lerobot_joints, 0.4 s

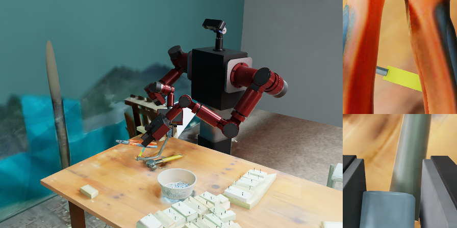R joints 151 -98 16 79 -142 64 29, 369 31 89, 40 54 -74, 80 -60 0, 22. L joints -121 -101 132 -90 0 77 -20, 600 156 155, 63 -33 -70, -45 -89 2, 56. Camera 1338 1475 844, -53 -78 -34, -83 56 0
{"right_j1.pos": 151.4, "right_j2.pos": -98.0, "right_j3.pos": 15.8, "right_j4.pos": 79.3, "right_j5.pos": -141.5, "right_j6.pos": 64.5, "right_j7.pos": 28.6, "right_grip.pos": 28, "left_j1.pos": -121.4, "left_j2.pos": -100.9, "left_j3.pos": 131.8, "left_j4.pos": -89.6, "left_j5.pos": 0.2, "left_j6.pos": 76.6, "left_j7.pos": -20.3, "left_grip.pos": 71}

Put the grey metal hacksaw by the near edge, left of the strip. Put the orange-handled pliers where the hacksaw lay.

{"right_j1.pos": 148.1, "right_j2.pos": -98.5, "right_j3.pos": 17.4, "right_j4.pos": 78.5, "right_j5.pos": -129.0, "right_j6.pos": 60.6, "right_j7.pos": 4.1, "right_grip.pos": 0, "left_j1.pos": -127.2, "left_j2.pos": -101.0, "left_j3.pos": 129.4, "left_j4.pos": -70.3, "left_j5.pos": -11.9, "left_j6.pos": 56.1, "left_j7.pos": -5.7, "left_grip.pos": 20}
